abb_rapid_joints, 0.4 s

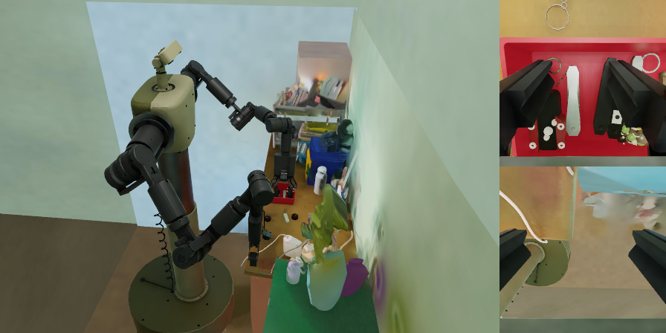R joints -51 61 86 -104 42 139 17, 394 -409 111, -2 2 -100, 0 -100 -2, 78. L joints -140 -106 150 -58 -43 86 32, 484 34 32, 0 -23 -97, -100 3 0, 48. Camera 472 -1314 1110, -9 82 -56, 99 10 0
T_ROB_R: MoveAbsJ [-51.1,60.8,85.7,-104.4,41.7,139.0,17.2], vmax, fine, tool0;
T_ROB_R: g_MoveTo 77.6;
T_ROB_L: MoveAbsJ [-140.3,-105.6,149.6,-58.3,-42.8,86.4,32.2], vmax, fine, tool0;
T_ROB_L: g_MoveTo 47.9;

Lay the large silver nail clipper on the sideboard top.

T_ROB_L: MoveAbsJ [-140.6,-105.6,149.3,-57.4,-42.9,86.1,32.9], vmax, fine, tool0;
T_ROB_L: g_MoveTo 23.9;
